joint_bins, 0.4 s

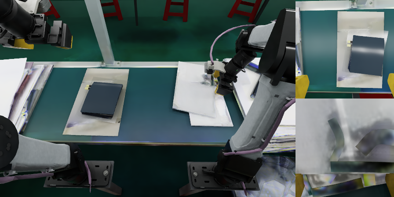R joints -17 121 85 -56 -16 -97, 377 -301 20, 5 27 -96, 98 -19 0, 94. L joints 14 78 97 -83 5 12, 274 283 299, 44 2 -90, 2 -100 -1, 94. Camera -84 -1 553, 58 2 -82, 2 -100 -1

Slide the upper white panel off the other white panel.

129 128 128 128 128 128 255 128 128 128 128 128 128 255
